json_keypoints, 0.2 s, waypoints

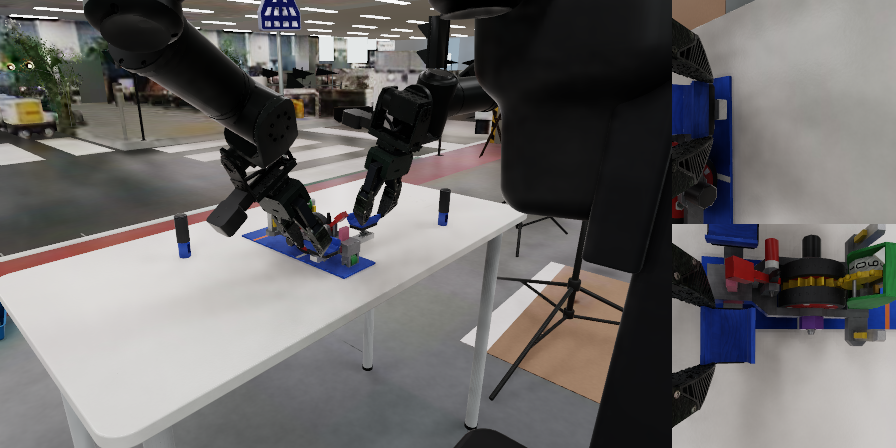R 336 -50 88, 28 0 -96, 2 -100 0, 54. L 358 99 65, 1 -52 -86, 100 0 1, 54. Camera -232 644 403, 65 -68 -34, -72 -70 0
{"right": {"points": [302.3, -50.7, 203.5, 335.6, -13.6, 88.3, 337.0, -87.3, 88.5]}, "left": {"points": [356.7, 160.7, 167.7, 394.5, 98.7, 65.2, 320.7, 98.6, 64.7]}}

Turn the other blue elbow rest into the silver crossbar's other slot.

{"right": {"points": [302.8, -52.3, 199.7, 336.9, -36.4, 84.6, 337.4, -68.7, 84.8]}, "left": {"points": [356.7, 160.7, 167.6, 374.2, 98.8, 64.9, 341.1, 98.7, 64.7]}}
